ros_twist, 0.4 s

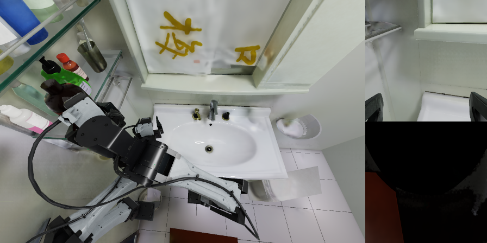R 252 145 546, 74 68 -6, 68 -74 0, 75. L 355 37 316, 100 2 -2, 2 -100 -2, 79. Camera 20 -94 828, 50 -5 -86, -16 -99 -4

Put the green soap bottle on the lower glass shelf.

right_twist: {linear: {x: 0.032, y: 0.090, z: -0.001}, angular: {x: 0.00, y: -0.01, z: 0.16}}
right_gripper: {position: 0.052}
left_twist: {linear: {x: 0.000, y: 0.000, z: 0.000}, angular: {x: 0.00, y: 0.00, z: 0.00}}
left_gripper: {position: 0.080}
